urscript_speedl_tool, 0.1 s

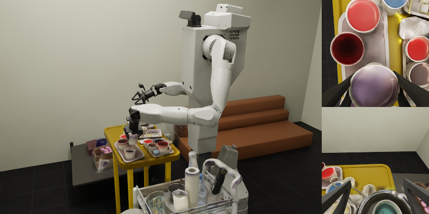R -194 711 2075, -88 36 -30, -33 0 94, 89. L -179 833 1706, -11 94 32, 93 -1 36, 64. Camera 937, 0 34 94, 100 0 0

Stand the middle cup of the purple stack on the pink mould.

speedl(in_tool([0.000, 0.000, 0.000, 0.00, 0.00, 0.00]), a=5) # right
rq_move(0) # right
speedl(in_tool([0.002, 0.005, 0.021, 0.00, 0.00, 0.00]), a=5) # left
rq_move(74) # left
